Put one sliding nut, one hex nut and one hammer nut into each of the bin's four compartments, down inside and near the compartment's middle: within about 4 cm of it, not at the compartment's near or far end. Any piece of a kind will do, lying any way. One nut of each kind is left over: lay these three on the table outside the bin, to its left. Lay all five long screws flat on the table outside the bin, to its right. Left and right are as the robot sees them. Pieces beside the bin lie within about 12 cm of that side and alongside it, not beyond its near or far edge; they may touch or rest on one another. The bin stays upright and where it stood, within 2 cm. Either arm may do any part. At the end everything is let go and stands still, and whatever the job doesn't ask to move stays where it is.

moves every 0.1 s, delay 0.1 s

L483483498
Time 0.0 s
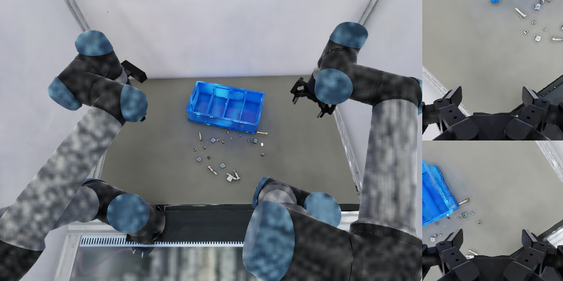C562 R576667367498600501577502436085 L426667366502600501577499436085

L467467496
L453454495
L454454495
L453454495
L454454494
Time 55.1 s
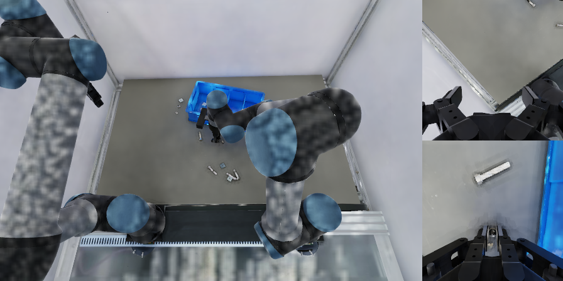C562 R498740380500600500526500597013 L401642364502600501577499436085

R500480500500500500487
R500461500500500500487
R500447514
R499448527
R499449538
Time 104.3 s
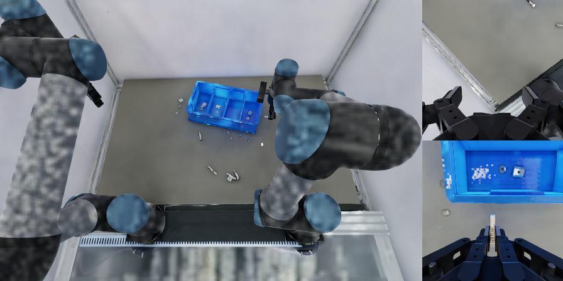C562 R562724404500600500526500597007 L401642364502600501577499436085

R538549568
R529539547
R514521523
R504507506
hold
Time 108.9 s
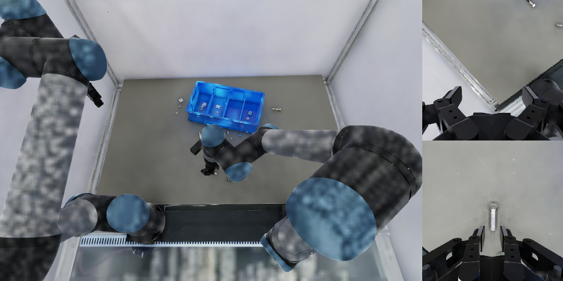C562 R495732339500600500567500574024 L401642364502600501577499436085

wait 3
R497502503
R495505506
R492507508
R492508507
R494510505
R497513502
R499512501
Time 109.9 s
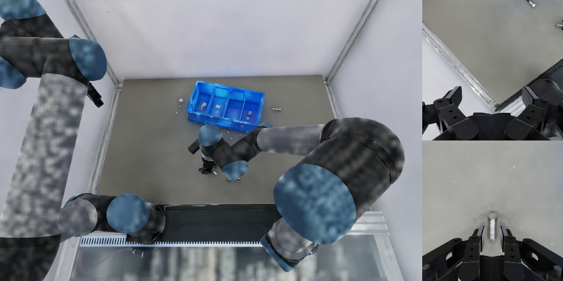C562 R492736341500600500567500574024 L401642364502600501577499436085

R500510500
R500506499
R501504499
R501501499
hold
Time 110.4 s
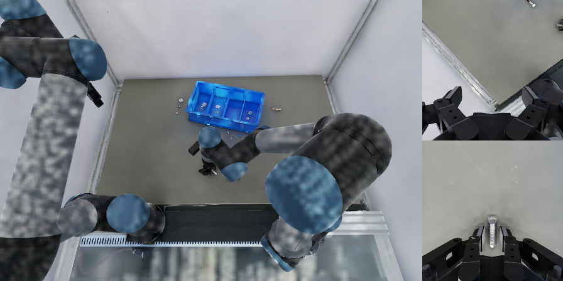C562 R492740342500600500567500574024 L401642364502600501577499436085

R501499499500501500476
R500499500500501500476
R500499500500500500479
R500500500500500500493
R501490499500500500493
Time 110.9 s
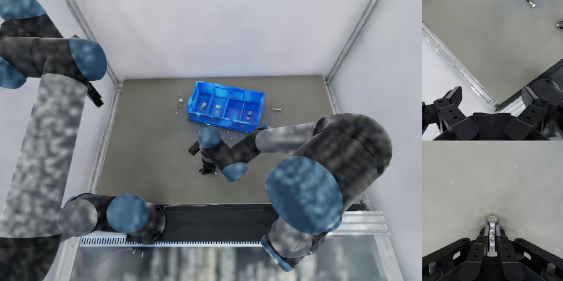C562 R492739341500600500568500574007 L401642364502600501577499436085

R500480500500500500493
R514470514500497500493
R528467529500495500493
R540465539500494500493
R540465540500495500493
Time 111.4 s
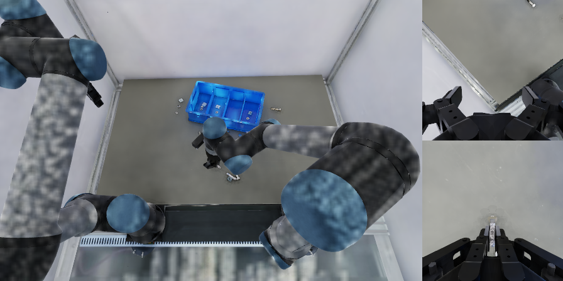C562 R500728348500600499564500577007 L401642364502600501577499436085

R540465540500495500493
R540465541501494500493
R541464541501494500493
R541465541501494501493
R542464541500495501493
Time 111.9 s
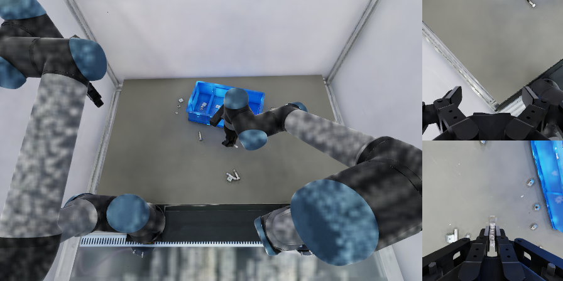C562 R516715364501600500557500582007 L401642364502600501577499436085

R541465540500494500493
R541464540500494500493
R541465540501494500493
R542464541501495501493
R542465540501495500493
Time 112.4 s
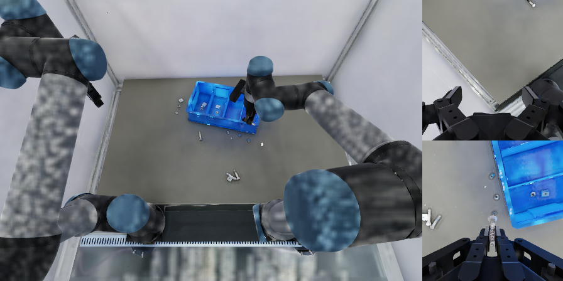C562 R534700381500600499549500587007 L401642364502600501577499436085

R542465540500494500493
R542466539500494500493
R527477526500496500493
R513490512
hold
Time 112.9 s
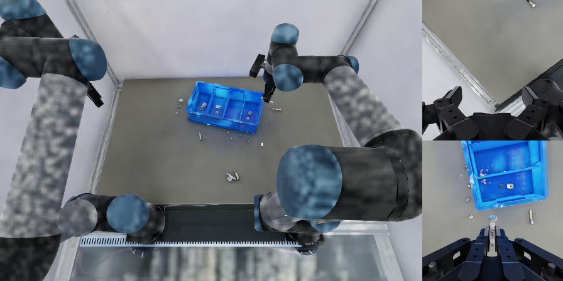C562 R549687396500600500542500591007 L401642364502600501577499436085

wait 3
R504506506
R510524518
R520550532
R530574540
R536589539
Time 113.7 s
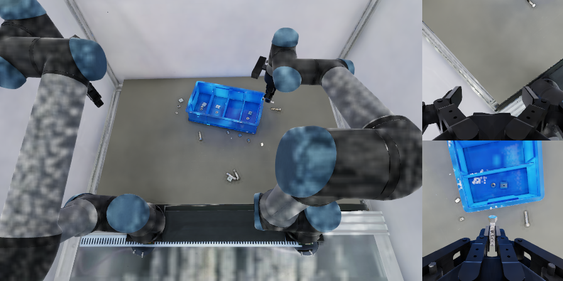C562 R554698403500600500542500591007 L401642364502600501577499436085

R539594533
R536590523
R530575513
R520550505
R510523501
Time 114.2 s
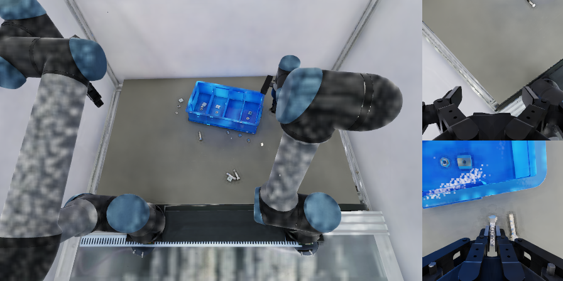C562 R568735415500600500542500591007 L401642364502600501577499436085

R503506499
hold
hold
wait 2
R500500500500500500514
R500500500500500500508
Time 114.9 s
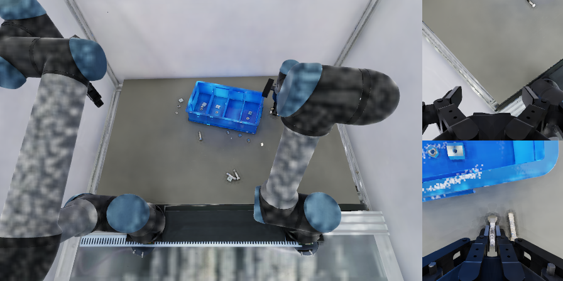C562 R570738415500600500542500591007 L401642364502600501577499436085

R500490500500500500508
R500480500
R489470486500509501508
R479468471501517501508
R470467459501523501508
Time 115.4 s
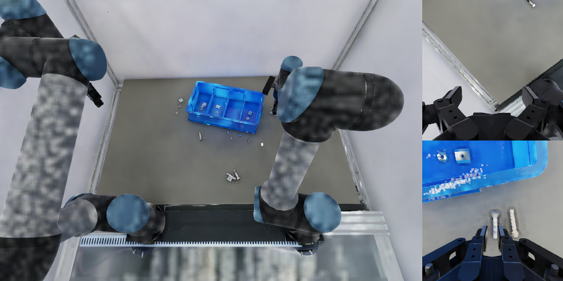C562 R568732413500600499547501588020 L401642364502600501577499436085

R468467458501523500500
R467467459501523500500
R467467458501523500500
R467467458501523500500
R467467457500523501500
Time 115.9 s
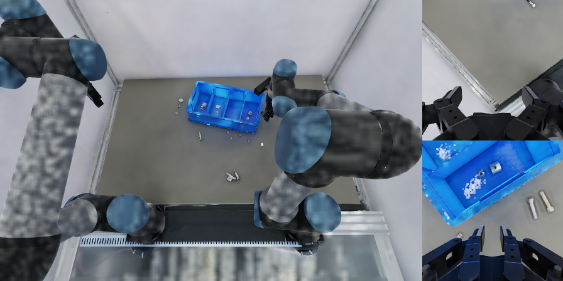C562 R555718394499600501576500565024 L401642364502600501577499436085

R467467457501523501500
R468468457501522501500
R478479472501514500500
R489491487500506500500
R497500498
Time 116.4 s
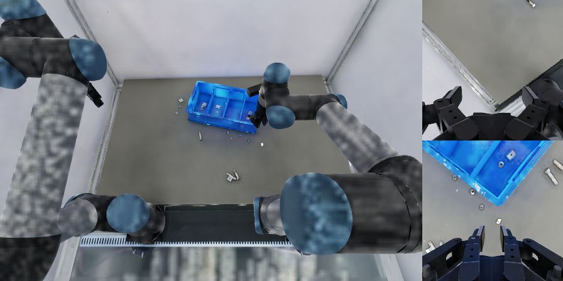C562 R544705378499600502592500538024 L401642364502600501577499436085

R498499499
R498499499
R498499499
hold
hold
hold
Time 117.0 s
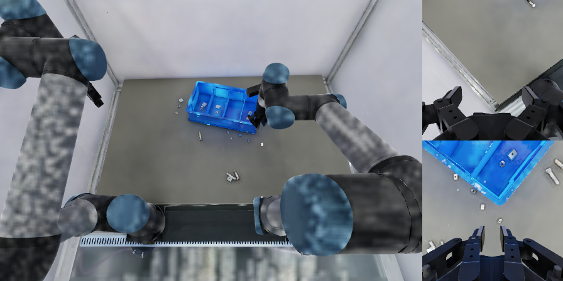C562 R543705378499600502592500539024 L401642364502600501577499436085

hold
R498508501
R492530501500504500500
R486555498500507500500
R482571492500510500500
R483567486500509500500
R488548487500507500500
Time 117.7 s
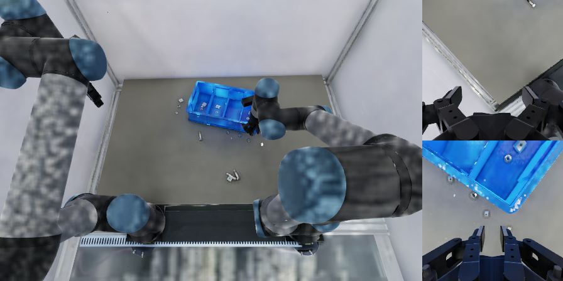C562 R538724377499600503595500531024 L401642364502600501577499436085

R494524492499503500500
R499508497
R500502498
hold
hold
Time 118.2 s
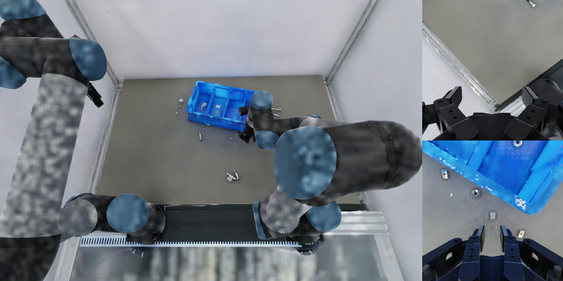C562 R536732374499600502596500527024 L401642364502600501577499436085

hold
R499504503
R498506507500502500500
R497508510
R497508511500503500500
R498511508
R499514505
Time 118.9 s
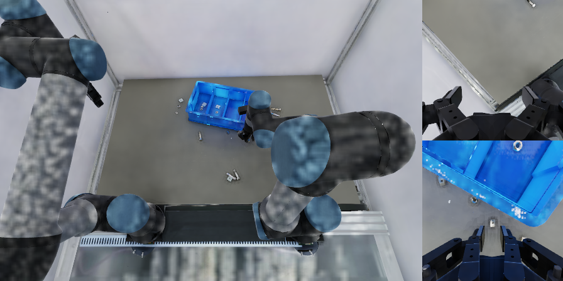C562 R535735377499600502597500524024 L401642364502600501577499436085

R500512502
R500510501
R500505500
R500504500
hold
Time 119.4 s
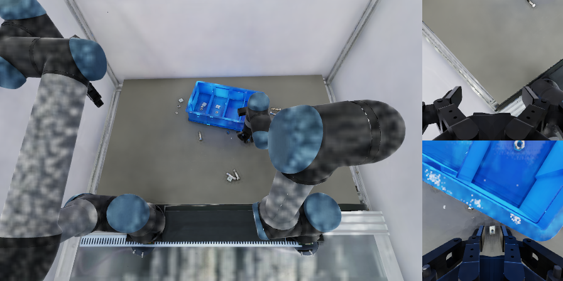C562 R535739378499600502597500524024 L401642364502600501577499436085

hold
R500500499500500500476
R500500499500500500476
R500500500500500500479
R500500500500500500492
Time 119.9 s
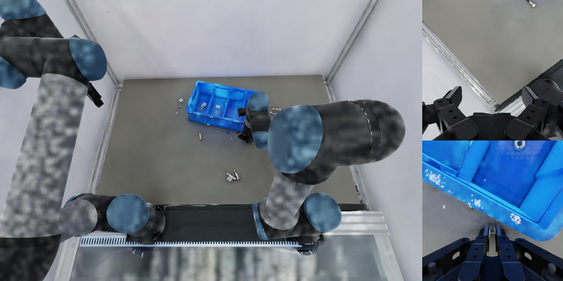C562 R535739378499600502597500524009 L401642364502600501577499436085

R500489500500500500491
R500478499500500500491
R500455499
R500441499
R497433508501491500491
